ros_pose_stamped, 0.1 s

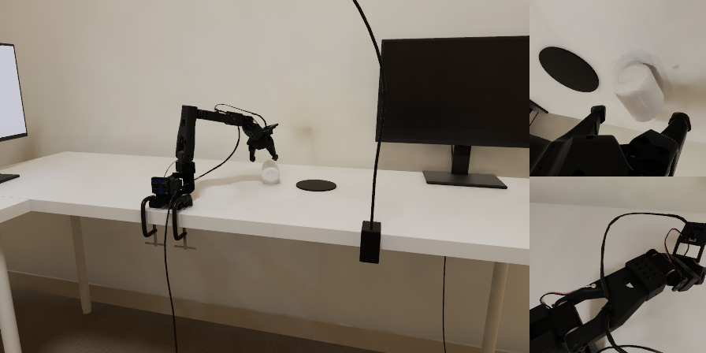R 234 -197 81, 46 -41 -79, 31 90 -29, 68. Camera -916 -485 329, 94 25 -25, 26 -97 0
pose: {position: {x: 0.2341, y: -0.1968, z: 0.0809}, orientation: {x: 0.114, y: 0.938, z: -0.188, w: 0.267}}
gripper: {position: 0.0685}

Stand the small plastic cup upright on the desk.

pose: {position: {x: 0.2465, y: -0.2033, z: 0.0999}, orientation: {x: -0.019, y: 0.965, z: -0.180, w: 0.189}}
gripper: {position: 0.0789}
